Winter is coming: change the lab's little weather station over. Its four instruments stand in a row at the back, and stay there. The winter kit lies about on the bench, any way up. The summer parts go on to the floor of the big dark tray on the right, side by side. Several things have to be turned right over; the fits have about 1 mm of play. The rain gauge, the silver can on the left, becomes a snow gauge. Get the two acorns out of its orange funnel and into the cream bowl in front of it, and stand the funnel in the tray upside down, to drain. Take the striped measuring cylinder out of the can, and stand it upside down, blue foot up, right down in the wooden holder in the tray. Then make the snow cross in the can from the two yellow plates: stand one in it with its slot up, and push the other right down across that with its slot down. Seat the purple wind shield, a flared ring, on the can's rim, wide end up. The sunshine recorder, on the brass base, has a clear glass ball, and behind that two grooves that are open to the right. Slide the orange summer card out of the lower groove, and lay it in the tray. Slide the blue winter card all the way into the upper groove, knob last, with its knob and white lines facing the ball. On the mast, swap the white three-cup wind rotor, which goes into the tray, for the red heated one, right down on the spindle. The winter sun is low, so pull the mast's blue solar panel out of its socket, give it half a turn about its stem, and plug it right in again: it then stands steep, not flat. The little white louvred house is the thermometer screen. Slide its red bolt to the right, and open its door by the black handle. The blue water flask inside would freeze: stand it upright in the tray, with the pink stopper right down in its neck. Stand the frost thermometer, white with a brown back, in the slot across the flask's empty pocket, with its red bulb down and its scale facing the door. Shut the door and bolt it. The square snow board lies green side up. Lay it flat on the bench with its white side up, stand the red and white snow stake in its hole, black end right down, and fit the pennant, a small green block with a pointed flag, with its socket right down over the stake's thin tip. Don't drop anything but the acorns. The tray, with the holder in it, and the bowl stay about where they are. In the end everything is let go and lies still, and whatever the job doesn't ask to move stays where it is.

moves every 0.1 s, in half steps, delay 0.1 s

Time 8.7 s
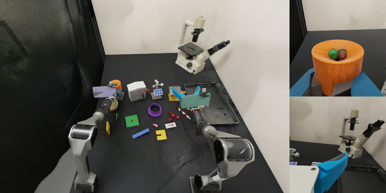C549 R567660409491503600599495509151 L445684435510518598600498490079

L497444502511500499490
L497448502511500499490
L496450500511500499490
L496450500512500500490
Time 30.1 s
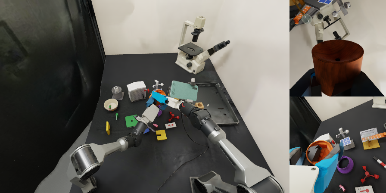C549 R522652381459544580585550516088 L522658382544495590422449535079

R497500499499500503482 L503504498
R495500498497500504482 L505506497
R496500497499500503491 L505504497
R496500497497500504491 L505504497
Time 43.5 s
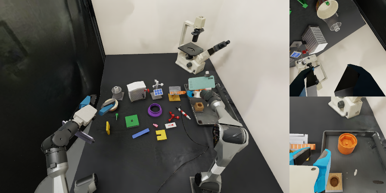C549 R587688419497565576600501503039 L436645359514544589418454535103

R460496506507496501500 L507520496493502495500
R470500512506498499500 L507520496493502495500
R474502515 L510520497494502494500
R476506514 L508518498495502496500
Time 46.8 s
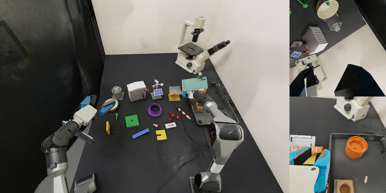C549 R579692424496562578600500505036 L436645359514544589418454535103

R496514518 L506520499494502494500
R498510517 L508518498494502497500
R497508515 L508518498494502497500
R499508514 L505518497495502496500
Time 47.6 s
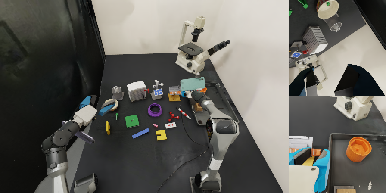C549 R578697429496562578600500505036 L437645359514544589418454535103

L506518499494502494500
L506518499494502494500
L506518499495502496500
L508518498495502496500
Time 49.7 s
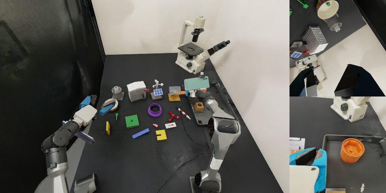C549 R586696431496561579600499505009 L436645359514544589418454535103

R542506497 L508518498494502494500
R535506497 L506518499494502494500
R529504498 L506518499495502496500
R529506498 L508516498495502496500
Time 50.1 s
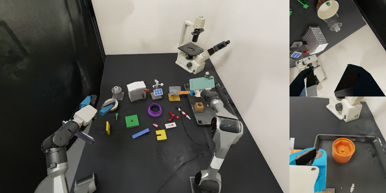C549 R594696431496561579600499505008 L436645359514544589418454535103

R528506496 L508516498495502496500
R518504495 L506518499494502494500
R515504494 L506516499494502494500
R513504495 L508516498495502496500
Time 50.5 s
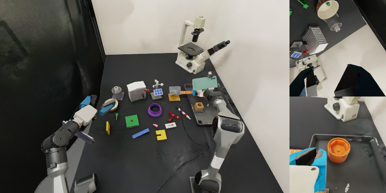C549 R598696431496561579600499505008 L436645359514544589418454535103

R516504496 L508516498495502496500
R517504497 L508516498495502496500
R517504497 L506518499494502494500
R511504496 L505518497494502494500
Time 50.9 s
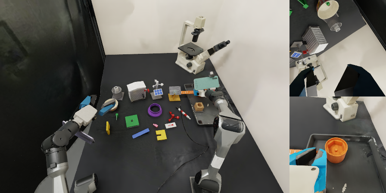C549 R601696431496561579600500505008 L436645359514544589418454535103

R504506495 L506516499495502496500
R502506495 L508518498495502496500
R499504494 L510518497495502496500
R499504494 L508518498495502496500
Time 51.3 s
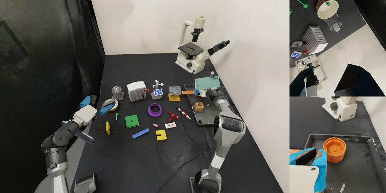C549 R602696432496561579600499505008 L436645359514544589418454535103

R499504494 L506518499494502494500
R499504494 L506520499493502495500
R500504496 L506518499495502496500
R500504496 L508518498495502496500
R499502494 L506518499495502496500
R499504494 L506518499495502496500
R500504496 L505518497495502496500
R499504494 L506518499495502496500
R514498483 L508518498495502496500
R526494472496498505492 L508518498494502494500
R529486445493498508492 L506518499494502494500
R527476425490498510492 L506520499494502494500
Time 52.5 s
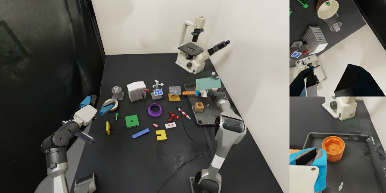C549 R604696429495562578600500506008 L436645359514544589418454535103

R518474426491496509492 L508518498495502496500
R510480419489496509492 L508518498495502496500
R502488409485496510492 L508518498495502496500
R500492402483496511492 L505518497495502496500
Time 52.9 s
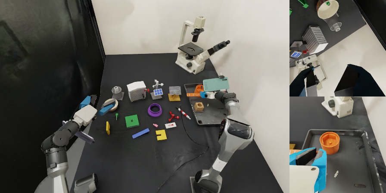C549 R608691419492564576600504507008 L437645359514544589418454535103

R498496426487498510492 L504520500493502495500
R501496424487498510492 L506520499493502495500
R506496416484500509492 L508518498495502496500
R508496402481500511492 L508518498495502496500
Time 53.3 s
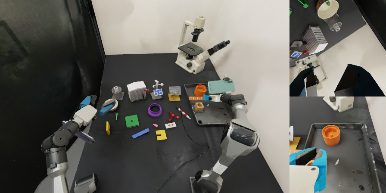C549 R610689408488568572599509508008 L437645359514544589418454535103

R506500424484500509492 L505518497495502496500
R513502424483502507492 L505518497495502496500
R523502421481504506492 L506518499494502497500
R532498409478506505492 L506520499493502495500
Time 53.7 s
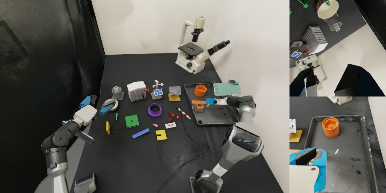C549 R612688397487573567599513506008 L437645359514544589418454535103

R527494433483504503492 L508518498494502494500
R536496441482506501492 L505518497495502496500
R548500442481510499492 L507518496495502496500
R563506433477512499492 L508518498495502496500
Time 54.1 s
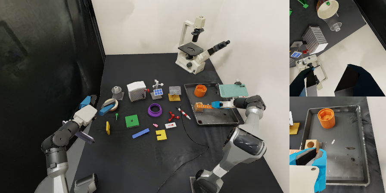C549 R617687388488578561599513503008 L437645359514544589418454535103

R548514446480510502492 L506518499494502494500
R552526458479512500492 L506520499494502494500
R560534464477514499492 L508518498495502496500
R575538466473516497492 L508518498495502496500
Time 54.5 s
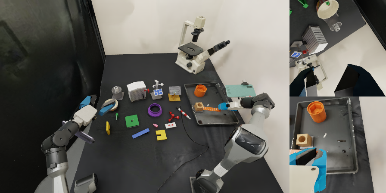C549 R628687382494584554599510496008 L437645359514544589418454535103

R555530467478514498492 L508518498494502494500
R554540477480514497492 L506520499494502494500
R555550488481514495492 L506520499494502494500
R559554495481514495492 L508518498495502496500
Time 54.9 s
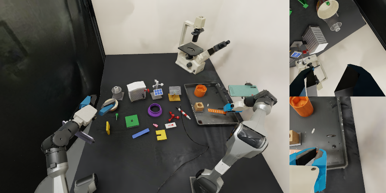C549 R637691380499589547599507489008 L437645359514544589418454535103

R548562496483512494492 L507518496494502497500
R534560499486508496492 L508518498494502497500
R525554500489506497492 L505518497494502494500
R518546499493504499492 L505518497495502496500
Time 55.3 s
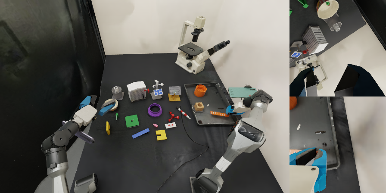C549 R646701380505592538598502482008 L437645359514544589418454535103

R510536497 L508518498495502496500
R506530494 L508518498495502496500
R502526492 L508520498494502494500
R499530489 L506520499494502494500
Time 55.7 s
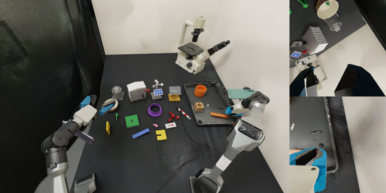C549 R648706381506593537598501481008 L436645359514544589418454535103

R496532489 L506520499494502497500
R496530489 L508518498494502497500
R494530490 L508518498495502496500
R495528491 L505518497495502496500
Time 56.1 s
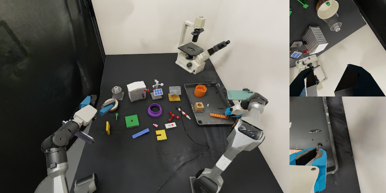C549 R648709381507593537598501480008 L436645359514544589418454535103

R495524491 L505518497495502496500
R492518490 L506518499494502494500
R492514490 L508518498494502494500
R492514490 L508518498495502496500
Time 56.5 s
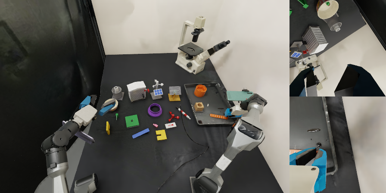C549 R649710381507593537598500480008 L436645359514544589418454535103

R492512490 L508518498495502496500
R492512490 L506518499494502494500
R491512491 L506518499494502494500
R492512490 L508518498495502496500
R492512490 L508518498495502496500
R492512490 L508518498495502496500
R492512490 L506518499494502494500
R492514490 L506518499494502494500
R493512492 L506518499495502496500
R495508496 L508518498495502496500
R495506496 L508518498495502496500
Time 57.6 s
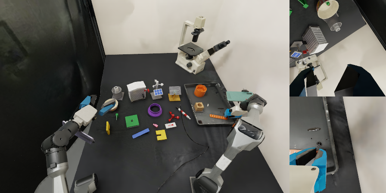C549 R648711380507593536598501480008 L437645359514544589418454535103

R494508494 L506518499494502494500
R495506496 L506518499494502494500
R495506496 L506518499495502496500
R495508496 L508518498495502496500
R495506496 L508518498495502496500
R495506496 L506518499494502494500
R495506496 L503518498494502494500
R495506496 L505518497495502496500
R495506496 L508518498494502497500
R495506496 L510520497494502497500
R495506496 L508518498494502494500
